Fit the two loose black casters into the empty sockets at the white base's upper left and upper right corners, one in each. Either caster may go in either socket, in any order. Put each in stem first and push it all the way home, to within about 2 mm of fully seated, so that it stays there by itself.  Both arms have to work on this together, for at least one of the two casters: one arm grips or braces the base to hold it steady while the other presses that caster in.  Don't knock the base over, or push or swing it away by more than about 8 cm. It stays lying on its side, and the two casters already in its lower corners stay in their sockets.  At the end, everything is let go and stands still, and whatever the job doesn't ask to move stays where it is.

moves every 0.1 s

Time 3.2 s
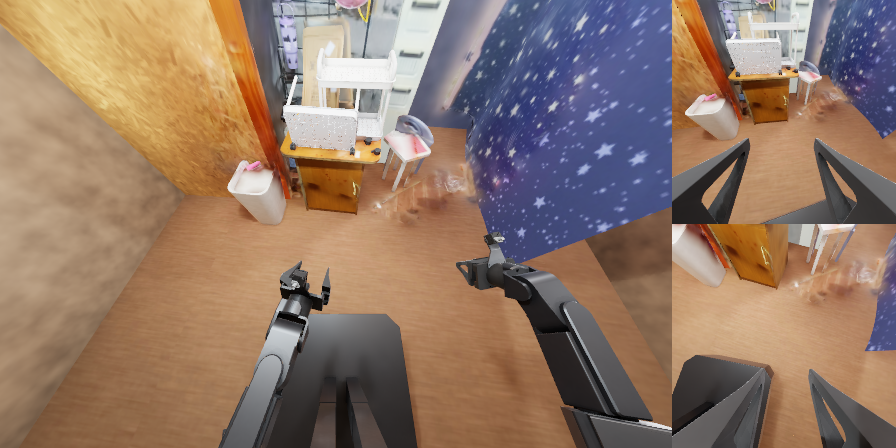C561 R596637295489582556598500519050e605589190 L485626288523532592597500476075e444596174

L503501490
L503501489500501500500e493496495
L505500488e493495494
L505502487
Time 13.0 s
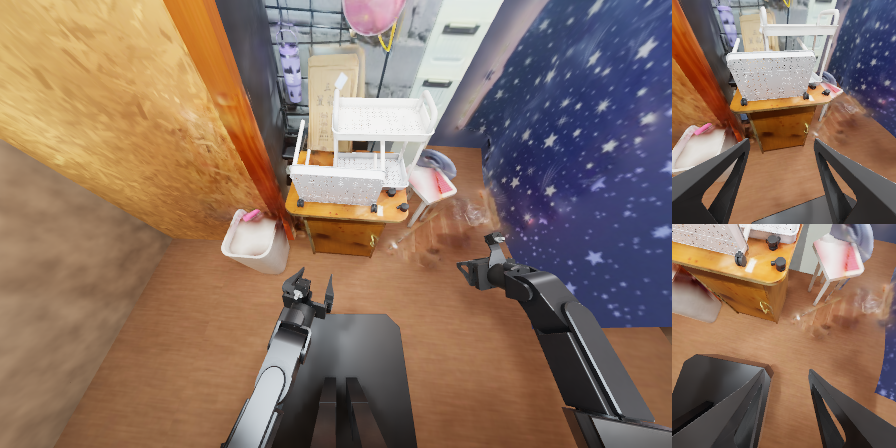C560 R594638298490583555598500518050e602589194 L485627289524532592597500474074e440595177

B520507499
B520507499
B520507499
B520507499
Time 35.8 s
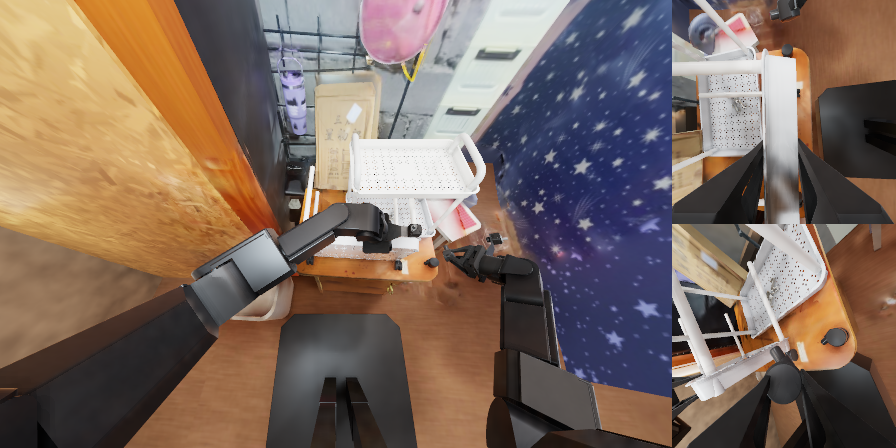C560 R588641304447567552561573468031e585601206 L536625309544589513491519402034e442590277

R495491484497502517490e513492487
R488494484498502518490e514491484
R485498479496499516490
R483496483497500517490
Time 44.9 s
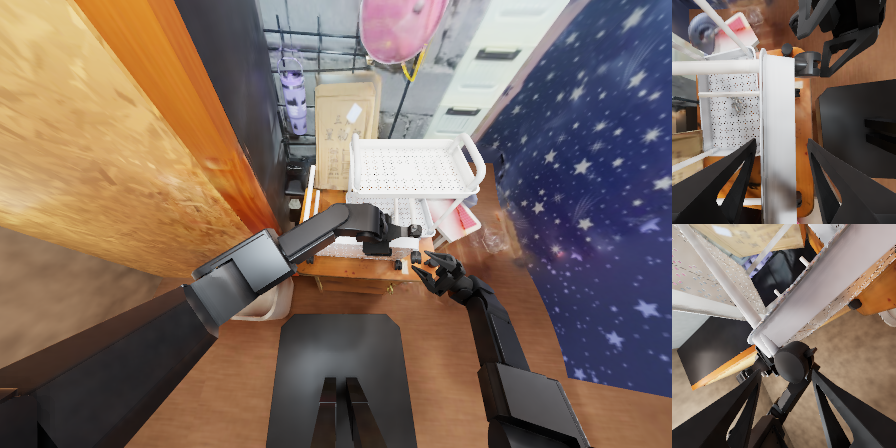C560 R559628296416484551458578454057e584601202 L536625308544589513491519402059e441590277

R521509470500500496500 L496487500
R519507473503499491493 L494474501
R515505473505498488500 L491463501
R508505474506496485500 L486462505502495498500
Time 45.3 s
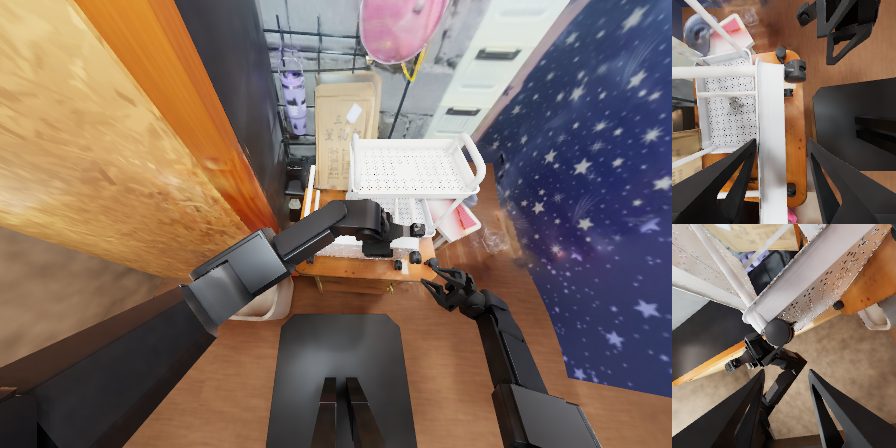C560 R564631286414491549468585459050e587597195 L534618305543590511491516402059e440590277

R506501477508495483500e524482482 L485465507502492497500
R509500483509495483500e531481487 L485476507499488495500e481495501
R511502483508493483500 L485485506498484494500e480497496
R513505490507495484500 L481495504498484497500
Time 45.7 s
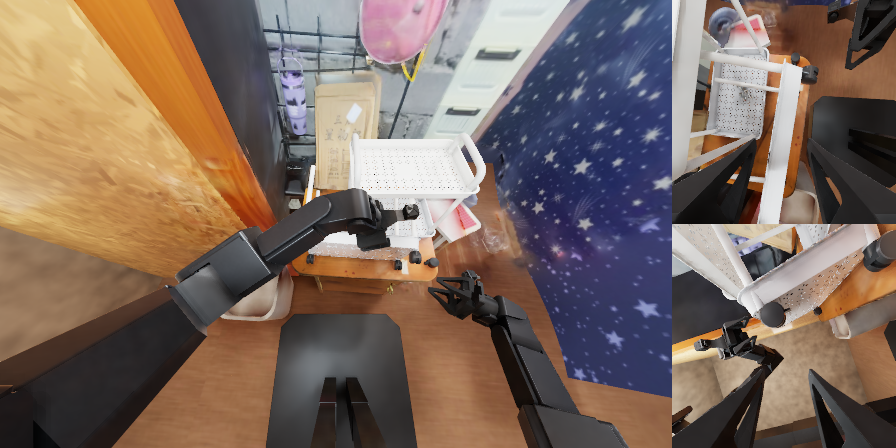C560 R567632280411506544491595470050e595592191 L529610308546587516511513401059e435590276

R515506494507496485500e530484501 L486493501497485496500
R521507495508495483500e537480505 L486496499496483495496
R525510491506493482500 L483495503497482495500e487505486
R524514493506496483500 L482495504496481495495e485502488
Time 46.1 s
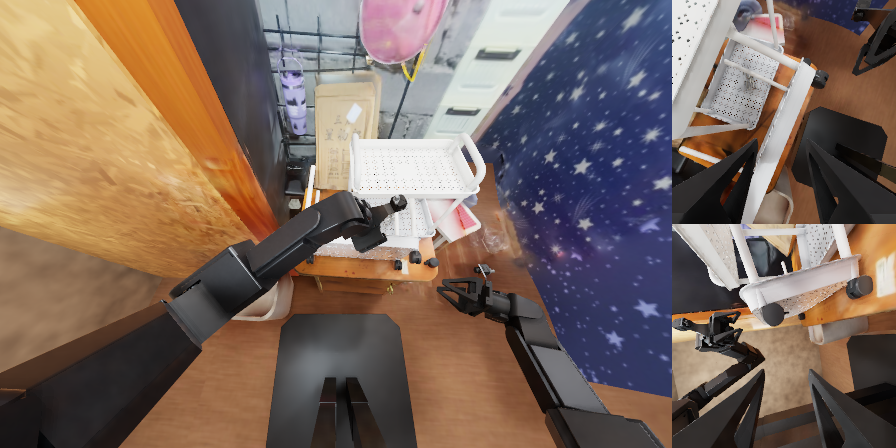C560 R572633279411520540515598485050e604587192 L524609308547585522536504407055e432593269

R523514494506497484500e524484504 L481495503497483496500
R526513495506497484500e528482506 L487496498496484495500
R528514490505493482500 L486496500496483495500
R524513492507495486500 L485494503497482495500e494504488
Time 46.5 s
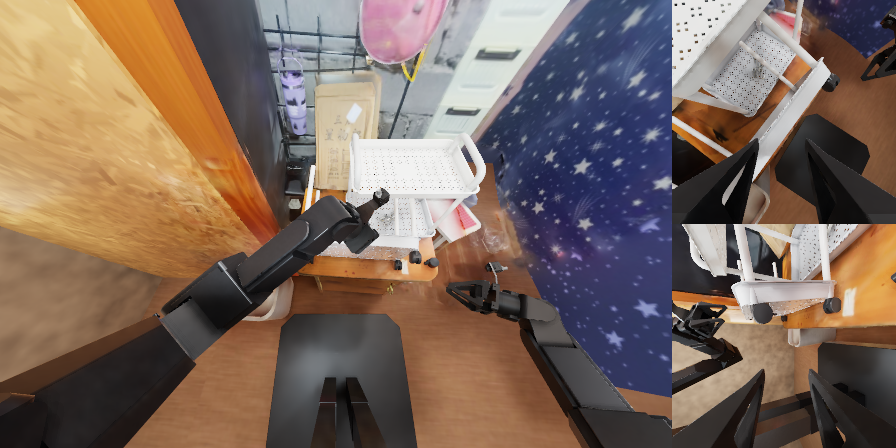C560 R579636278414534538537593501050e611583194 L519608308547584526557494418054e430596262

R522512494508495489500 L485492504497482495500e493502491
R526512497509494489500e516493514 L484493502498484496500
R528511501511492489500e519492520 L484496500497482496500
R529510502511490489500 L485496500496482495500
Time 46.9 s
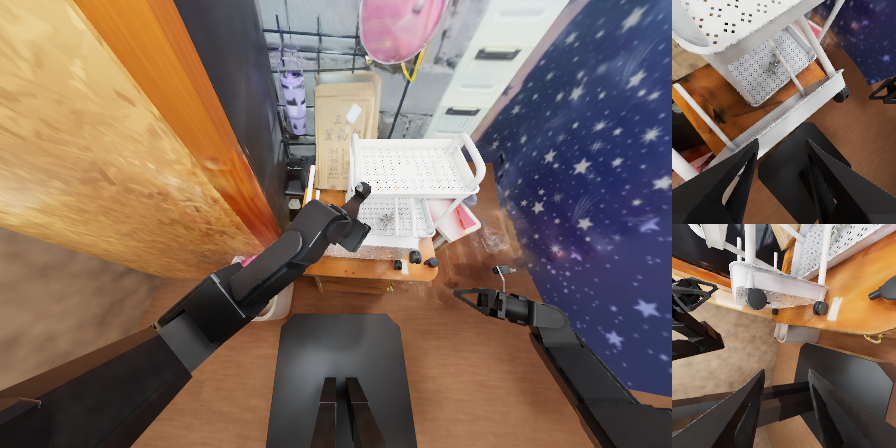C560 R586640276415539535548585522050e614582198 L513608308544584533575486436054e429598258

R527510503511492490500 L488493502496483494500e500503492
R526512501510492490500 L490491503497483494500e501502496
R527510501511493490500 L489491502498484495500
R527508506511494491500 L488492501497483495500
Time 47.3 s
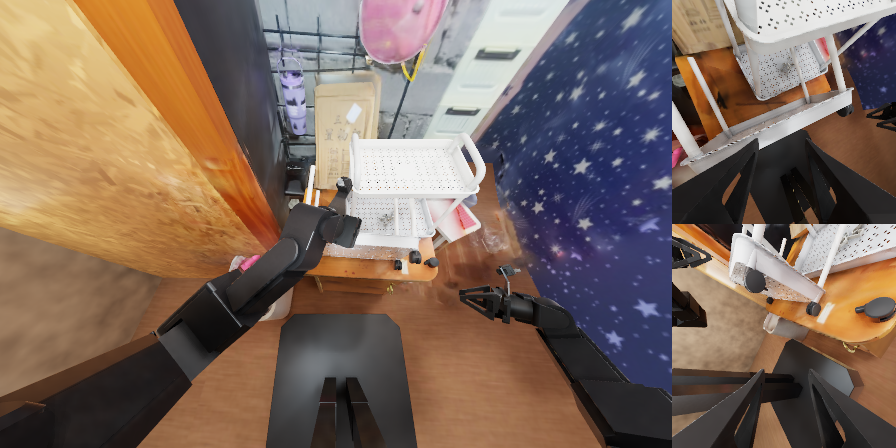C560 R591643275415544529553573544050e616583205 L507606309541583538587477457054e429599254

R524507508511494492500e504502523 L488495499495482494500
R520509513511493491500 L490492502497482494500e506503496
R518502517512494490500 L490492503497484494500e503503503
R512503516508499495500 L495493502500493498500
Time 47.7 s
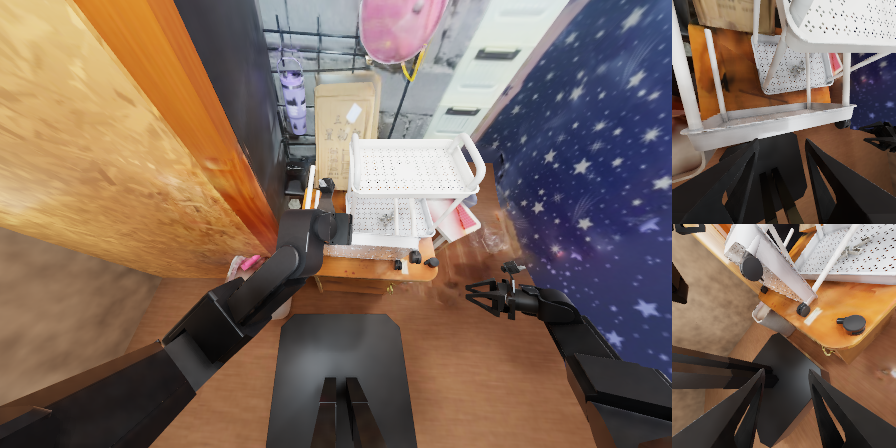C560 R598645279418551527555557561050e616585213 L503605308538583540593468480054e432601251

R503507515509497497500 L496494503501495499500
R501515513511492494500e528480521 L496495504501494498500
R511508518515488490500e526481526 L498497504501496499500e495497512
R519499529519486487500e527477530 L501495504e492493517
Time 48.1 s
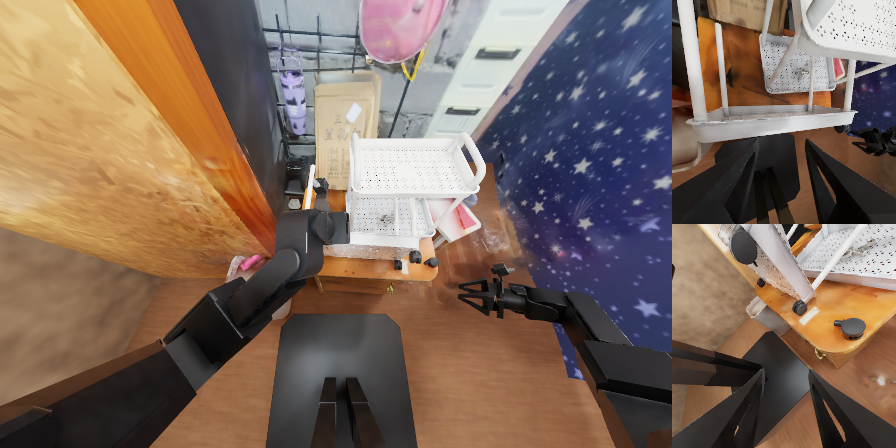C560 R597652282419553528554545571050e620582218 L502605308537584541593466487054e432601252

R510496534518485489500 L501495503503502500500
R503501524511483490500 L496494506503500500500
R503507522508483491500 L497497503e491493514
R505509523507483492500e511482547 L497497504e489491517
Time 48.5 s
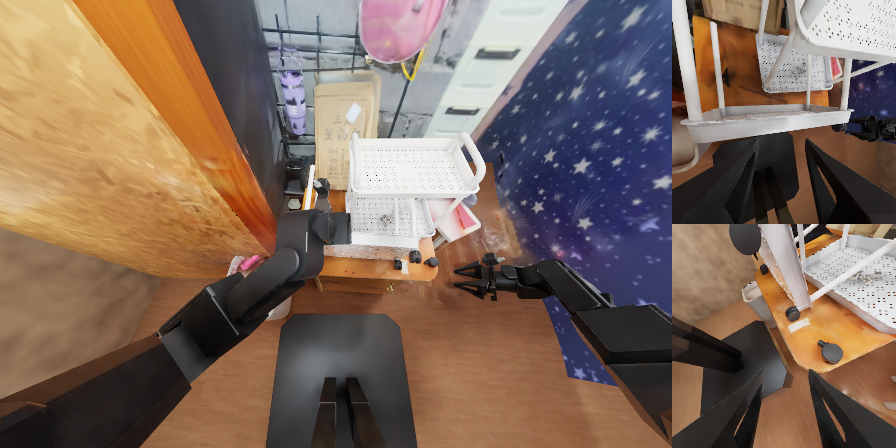C560 R596654292420557519539525589050e625576232 L503604308537583541593465486054e429599255

R509509525507484491500 L497496505503500502500
R514513519504484488500 L500498502
R513513519504486490500 Le493493513
R511512523506486491500 L501502499e490490517
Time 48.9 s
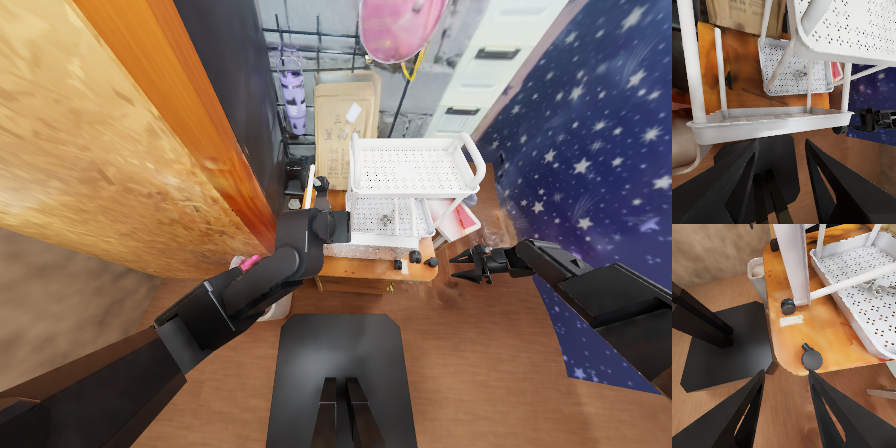C560 R599658301426566507519511598050e625571248 L503604308537582543593466486054e428597258

R507509514503492494500 L499500502
R501510511501493496500 L497501502
R503511511502491495500 L499503499
R504508515503493495500 L499503499e491489516
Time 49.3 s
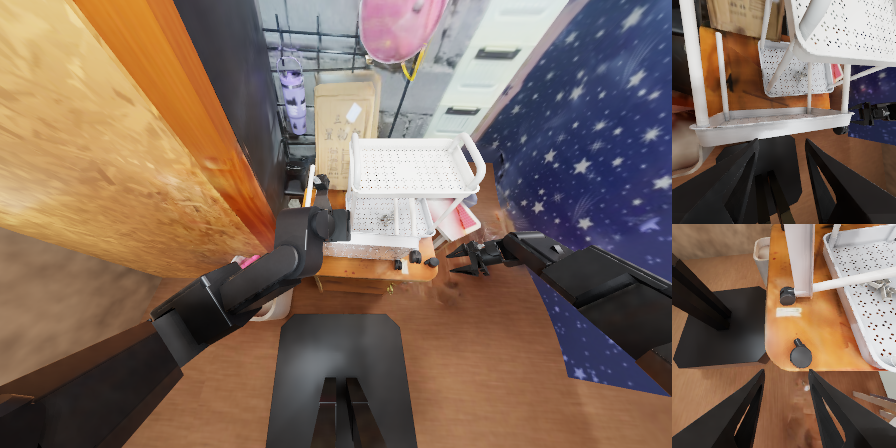C560 R600661305430571500506505600050e622570257 L502603309537582543593465487054e426595261

R503505514503494496500 L500503499e489487519
R505507508502495496500 L497498503502501502500
R504507508501496497500
R503505508501496497500
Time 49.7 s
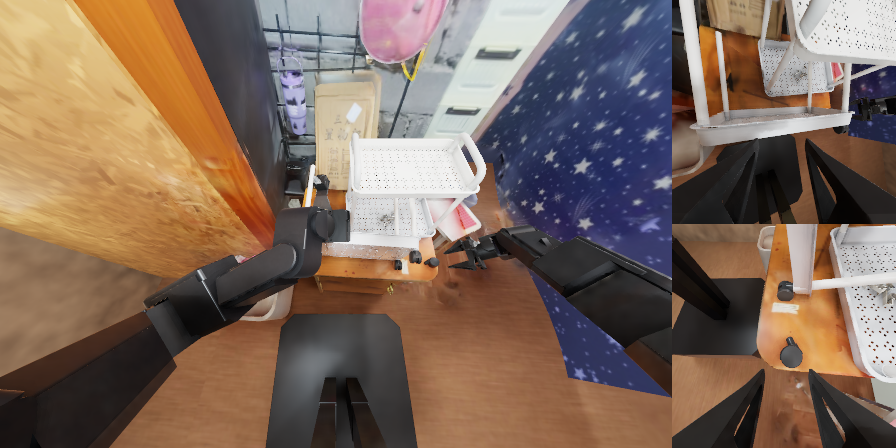C560 R600663309433574497498502600050e620570262 L502603309536583543593466485054e424592266

R503505508501497497500 L501503499e494491514
R503504507502497497500 L501502499e494489516
R504504508502497497500 L498500501
R504503506 L498501502
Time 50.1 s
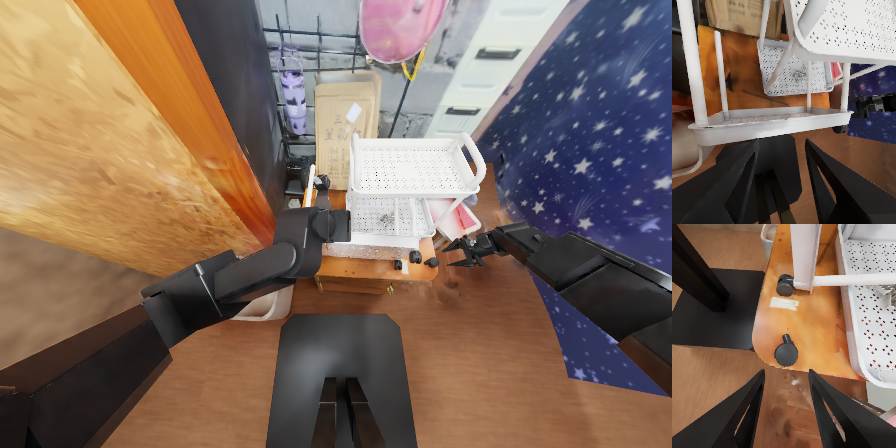C560 R600664311435576496492499600050e618570265 L502603309537582543593466485054e423590269

R503501504 L499503500
R503501502 L499503500
R503501501 L499503499
R503501501 L500502499
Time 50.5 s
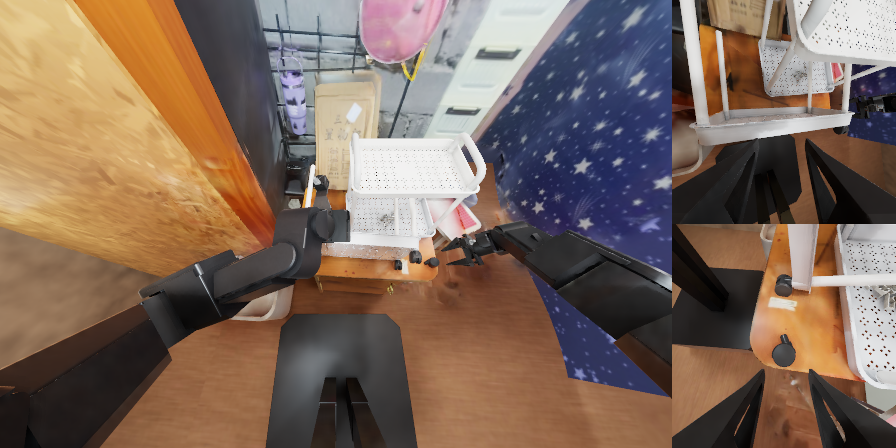C560 R600664311435576496492499600050e618570266 L502603309536582543593466486054e422590269

R503501501
R503501501
R502501501
R501500502
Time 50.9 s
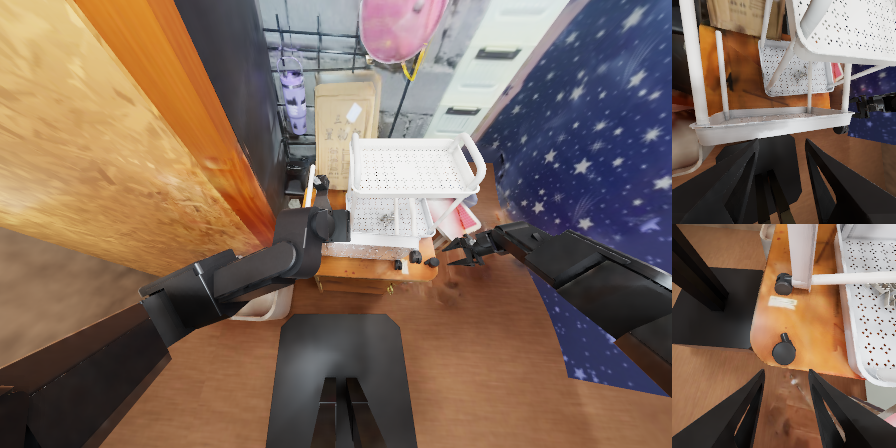C560 R601664311436576496493499600050e618570266 L502603309536583543593466486054e422589269

hold
hold
hold
R501502499
R498507498
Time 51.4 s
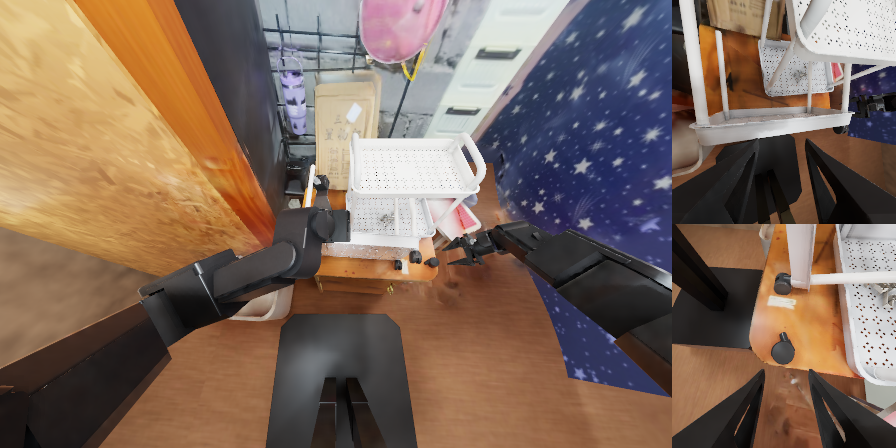C560 R601664312436577496493499600050e617570267 L502603309537583543593466486054e422589269

R494513498499501500500
R488519497
R486521497500501500500
R490518498
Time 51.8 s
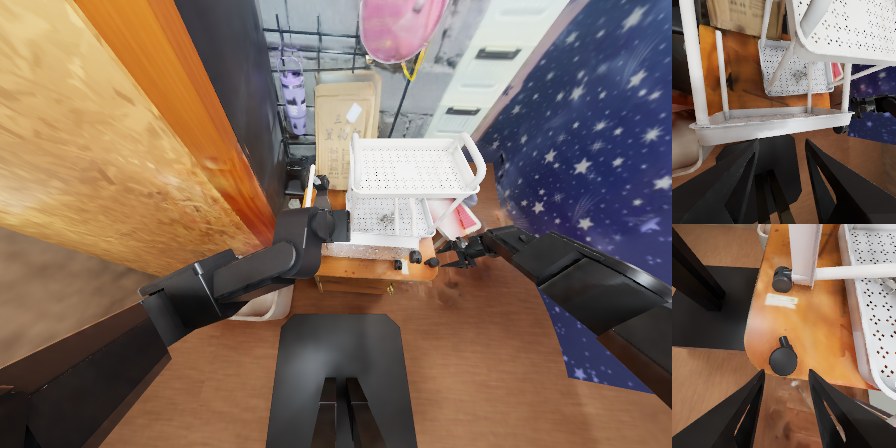C560 R597670311436577497493499600050e613573268 L502603309537583543593466486054e422589269

R493514497
R495512496
R493509499
R494508499
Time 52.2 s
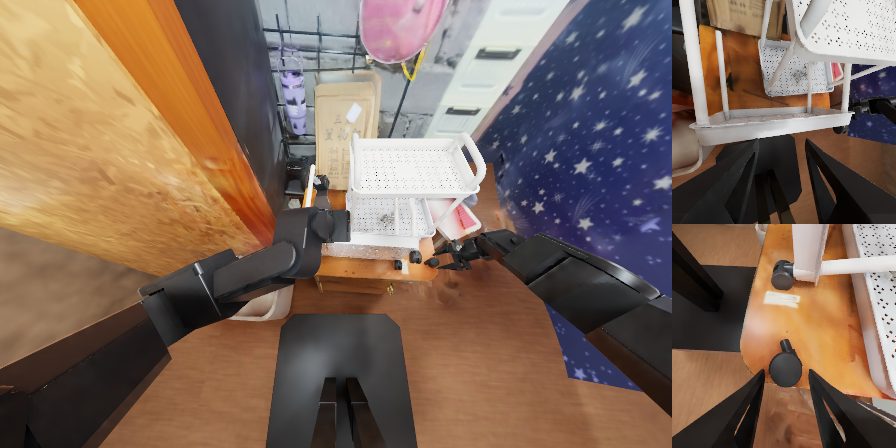C560 R595674310436577497495499600050e610575270 L502603309537583543593466486054e422589269

R495506500
R495506500
R495507501
R494507501
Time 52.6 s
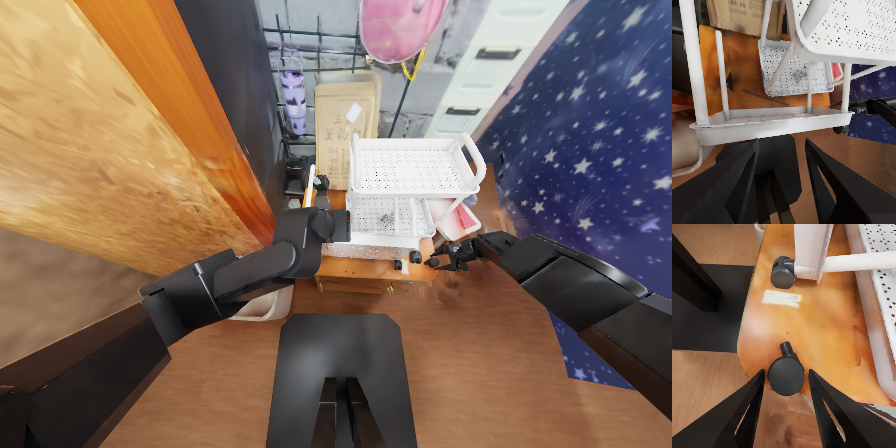C560 R594676310436577497495499600050e608576271 L502603309537583543593466486054e422589269

R496505500499500500460
R498502500499500500460
R500501500500500500464
R500501501500500500470
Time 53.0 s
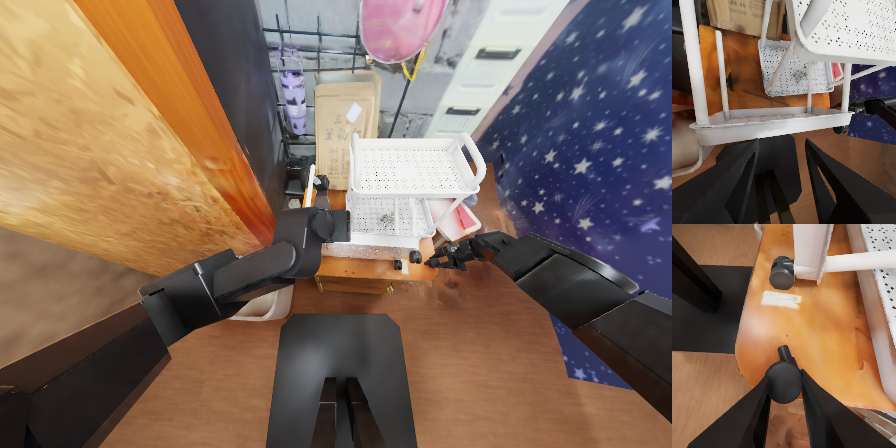C560 R593676310436577497495500600031e607577272 L502603309537583543593466486054e422589269

R500501500500500500470
R500501500500500500470
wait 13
R502497500 L503502500
R504493500 L507502500
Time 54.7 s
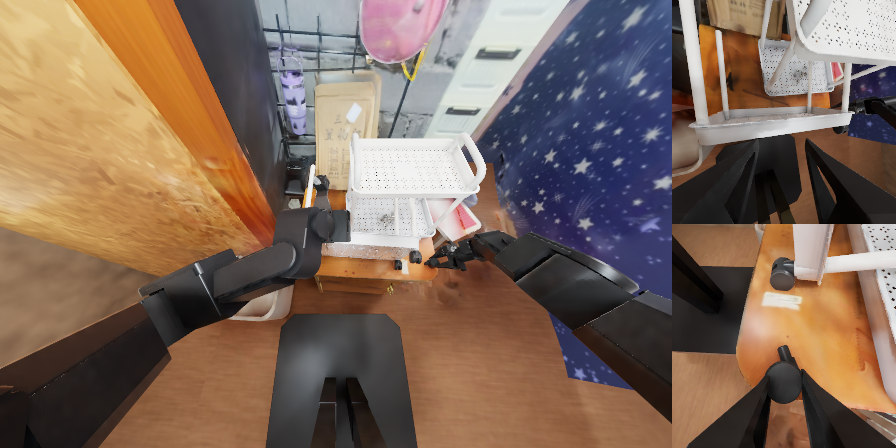C560 R592676311436576496495501600031e608576271 L502603309536583543593466486054e423589270

R507482501 L514501499
R514476496500502501490 L521500500
R511475490498505503490 L532500499e529501518
R504478488497508505490 L536502499e534501519
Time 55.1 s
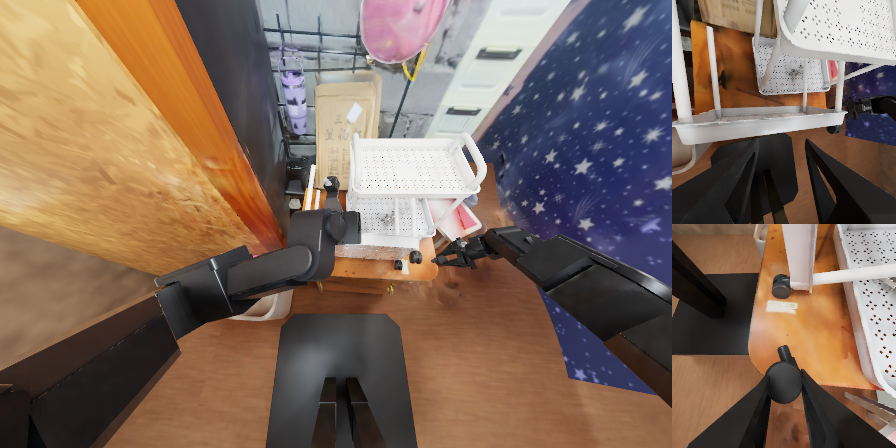C560 R596667309434575498501504600031e616573264 L509603308537582543593466486054e429589274

R493483483496511507490 L532502500
R490487478493513508490 L528502500
R490489475493514509490 L518504500
R491489478493515508490 L515502501
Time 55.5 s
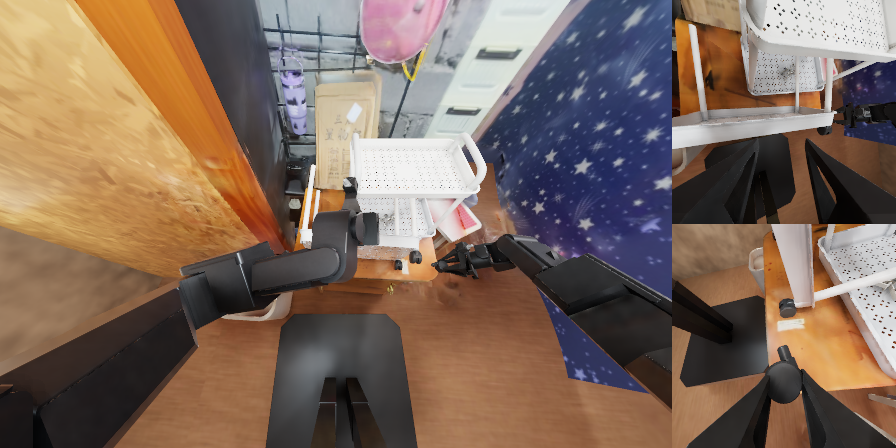C560 R591662301426568503519516597031e621575251 L518603307537582543593466485054e437589277

R492488477493515508490 L509501501
R493488478493515508490 L507501502
R493489478493515508490 L505500502
R490489479493515509490 L504501502
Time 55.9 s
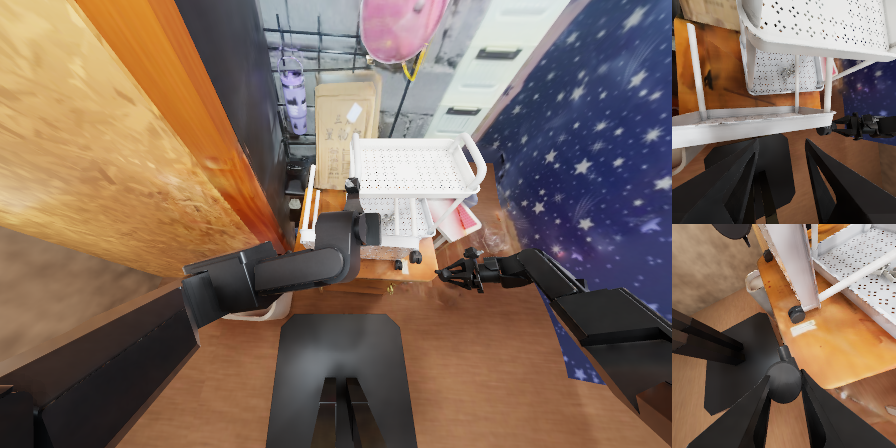C560 R590656292422562511537530588031e622579235 L518603307537583543593466486054e438589278

R484490479493516510490e491514456 L505500502
R481491479493516510490e490513456 L505501501
R489495472491513507490 L504501501
R487492475492516509490
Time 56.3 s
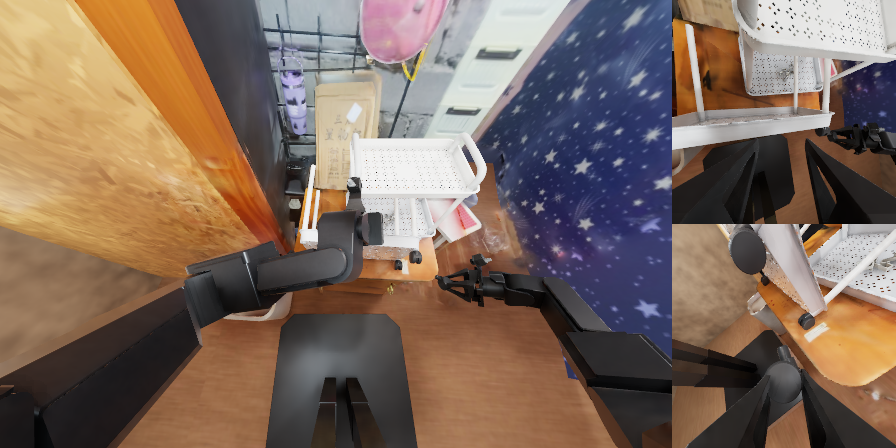C560 R584651285419553524551545574031e619583219 L519603307537582543593466486054e439589278

R486496479493512507490
R487498481494508505490e507490478
R488496489496508505490e509489484
R489495483495504503490
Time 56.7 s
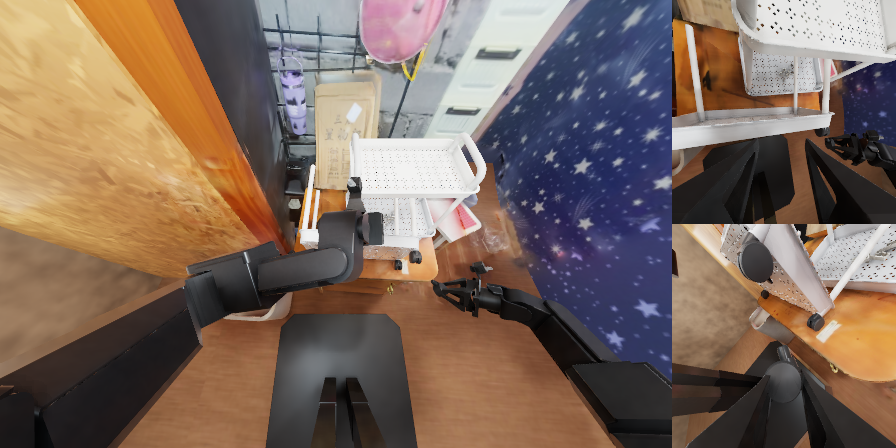C560 R579650281419548532557554562031e619581209 L520603307537582543593466486054e439589278

R488492487493510505490
R481490489492512507490
R473489489492511508490
R470489492492512509490
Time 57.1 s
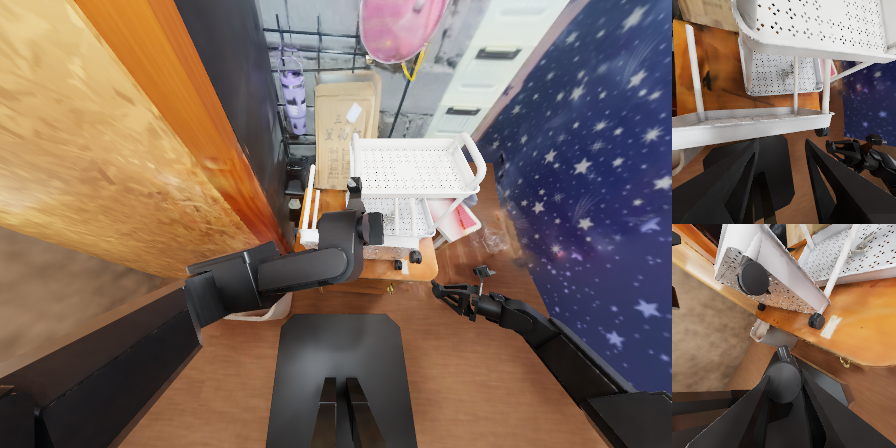C560 R575646279423547542563565543031e618579200 L519603307537582543593466486054e439589278

R465488494492513510490
R465488494492514510490
R466486494493514510490
R467485496493514510490
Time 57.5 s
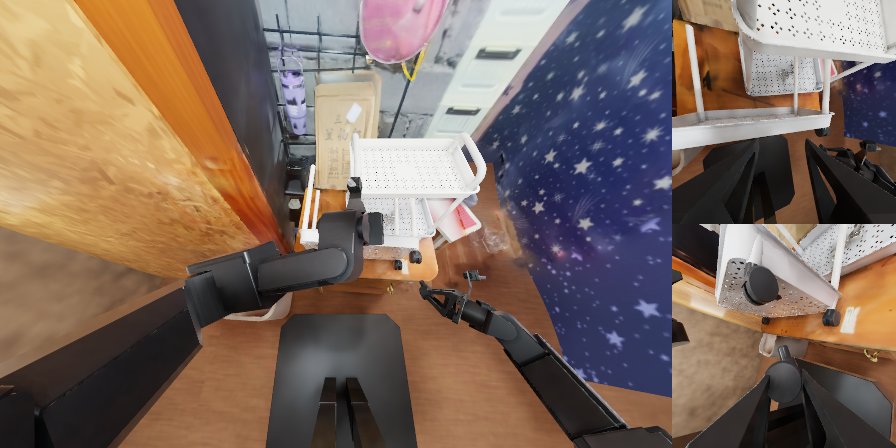C560 R564643278427545552562576520031e611581190 L520603307537582543593466486053e439589278

R469485497493514510490
R470484498494515510490
R470484497493515510490
R470484496493515510490
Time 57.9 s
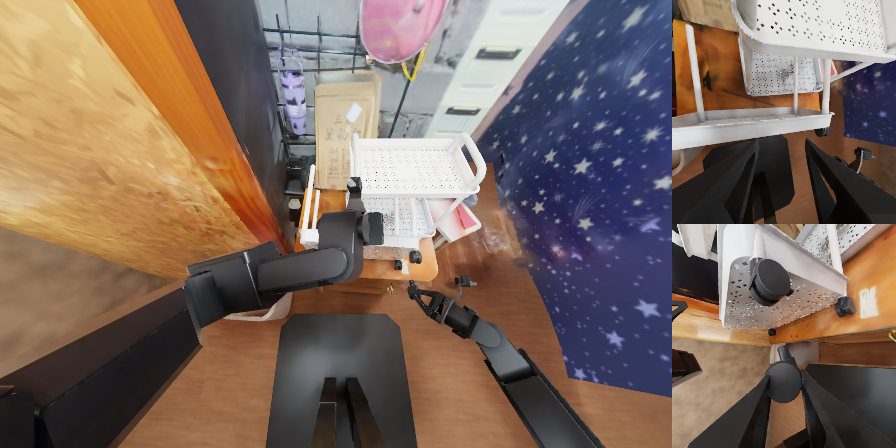C560 R553639277435544561555583498031e601583181 L520603307537582543593466486053e439589278

R473484498494514509490
R477485499495512509490
R481487499496510507490
R485491498497508505490
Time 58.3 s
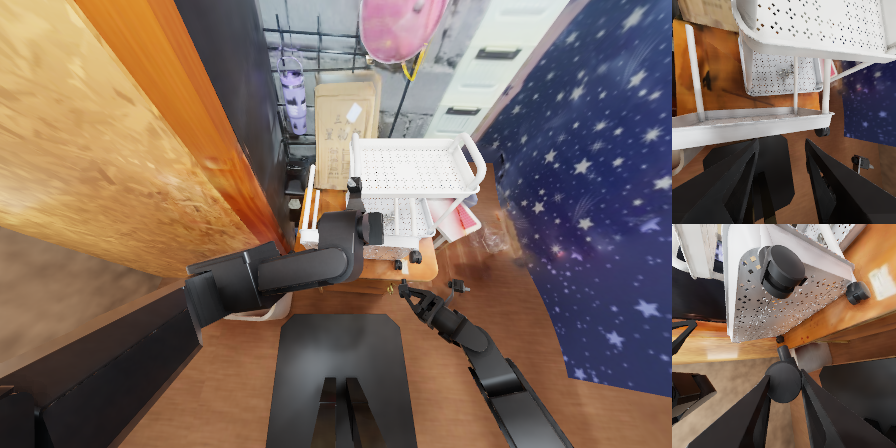C560 R546635277441544568546587484031e591585175 L520603307537582543593466486053e439589278

R486493497497507505490
R489496497497506505490
R489495497498505504490
R490496497497504504490
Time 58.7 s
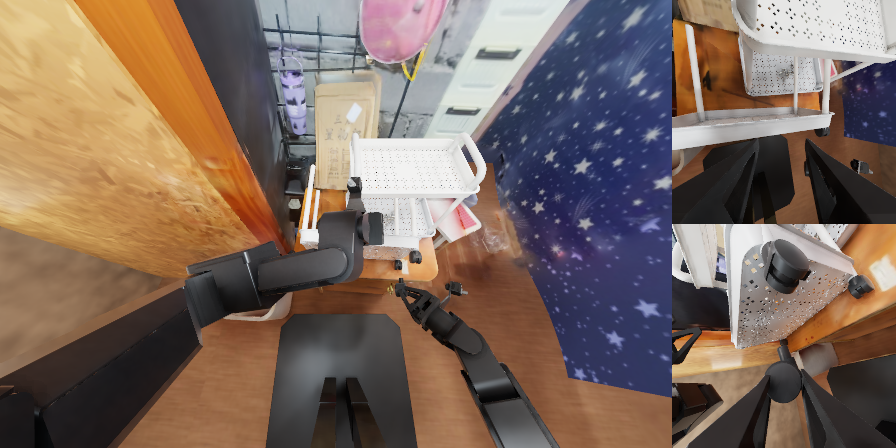C560 R543634277445544571542588477031e586586172 L520603307537582543593466486053e439589278

R489496496497504504490
R490496497498505504490
R492497496499503503490
R494499496
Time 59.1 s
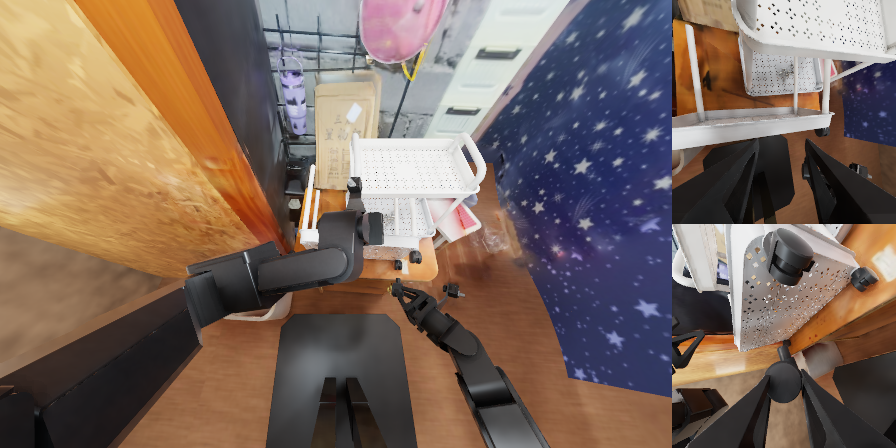C560 R541632277447544572538589474031e583586171 L520603307537582543593466486053e439589278

R497500497
R497500497
R497500497
R497501497
R498501497
R499501498
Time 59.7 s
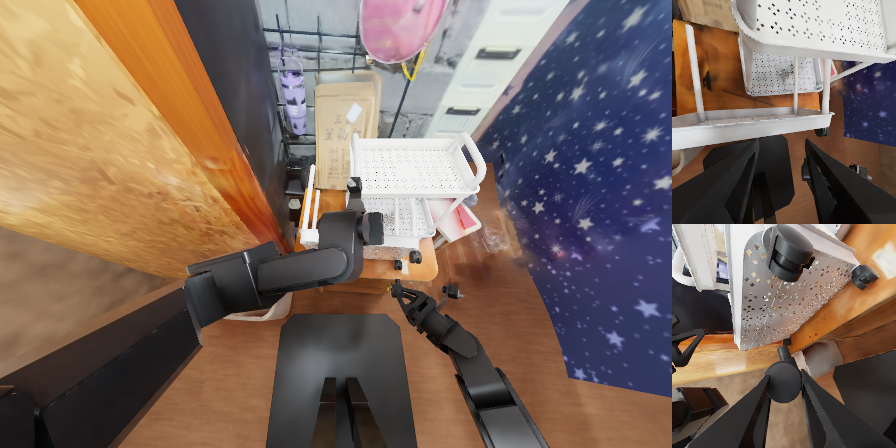C560 R541632277447544572538589474031e582586170 L520603307537582543593466486053e439589278

hold
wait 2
B498506500
B496510500
B494515500
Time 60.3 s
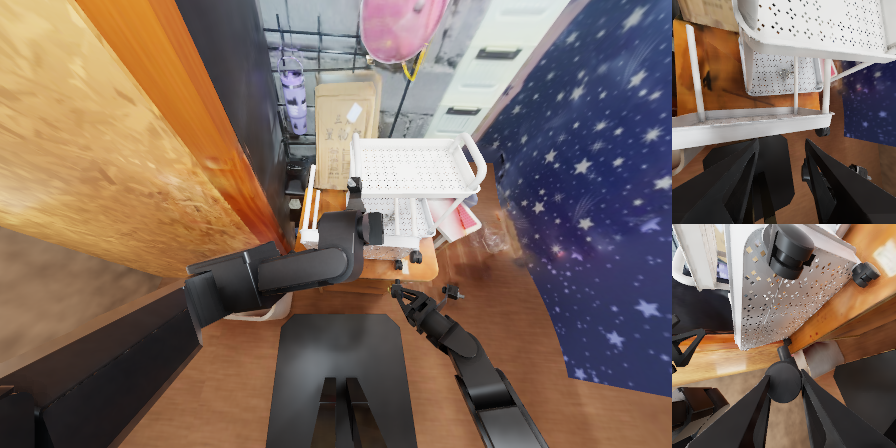C560 R540632276447544572538589474031e582585170 L519603307537582543593466486053e439589278

B492518500
B491519500
B490519500
B490519500
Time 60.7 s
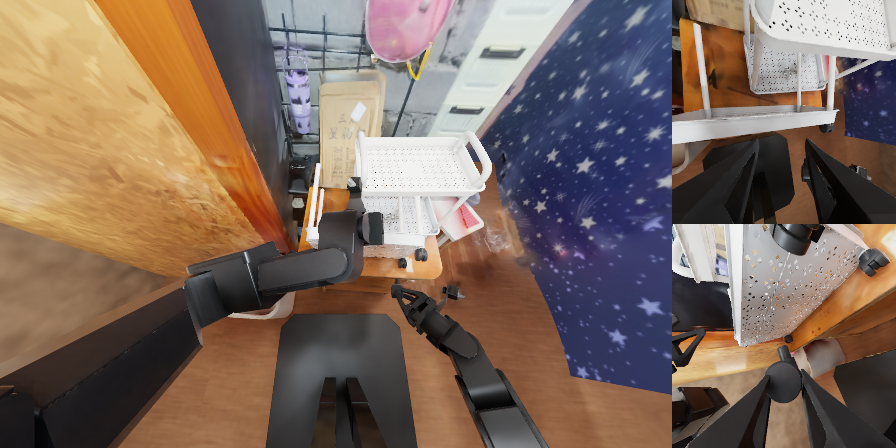C560 R545635272447544572538589474031e587588165 L524606303537582543593466486053e444592273

B490519500
B490519500
B490519500
B491519500
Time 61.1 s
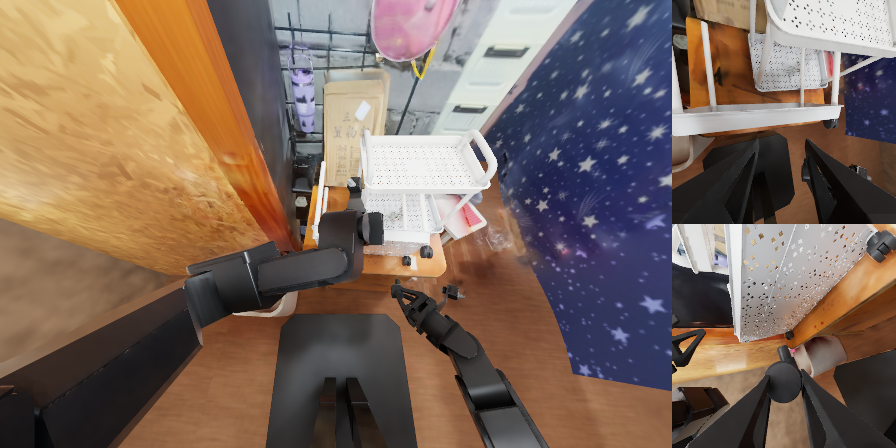C560 R539639276447544572538589474031e580592170 L518610307537582543593466485053e438596278

B491519500
B491519500
B490519500
B490518500
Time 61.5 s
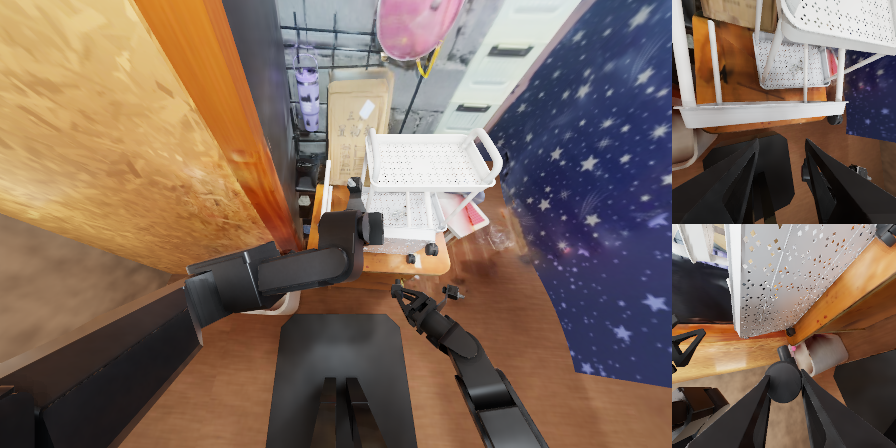C560 R536632276447544572538589474031e577585170 L515602307537582543593466486053e435589278

B490518500
B490518500
B490519500
B490519500
